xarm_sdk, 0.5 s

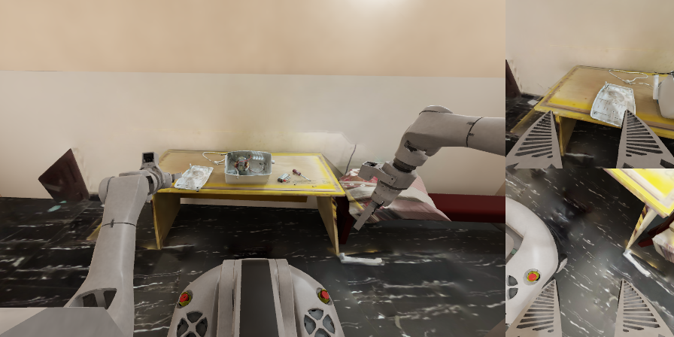R 299 -402 87, 14 11 -98, 63 -77 0, 107. L 492 372 151, 87 17 -46, 19 -98 0, 119. Base. Camera -246 25 607, 87 -3 -49, -2 -100 1
right.set_servo_cartesian([299.2, -402.4, 86.6, 179.7, -10.1, 39.4])
right.set_gripper_position(757)
left.set_servo_cartesian([492.1, 371.8, 151.4, 179.7, -62.8, 11.3])
left.set_gripper_position(844)
base.move(0.0, 0.0, 0.0)

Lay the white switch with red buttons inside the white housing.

right.set_servo_cartesian([299.2, -402.6, 86.7, 179.7, -10.1, 39.4])
right.set_gripper_position(767)
left.set_servo_cartesian([492.0, 371.8, 151.3, 179.7, -62.8, 11.3])
base.move(24.4, 8.9, 0.8)
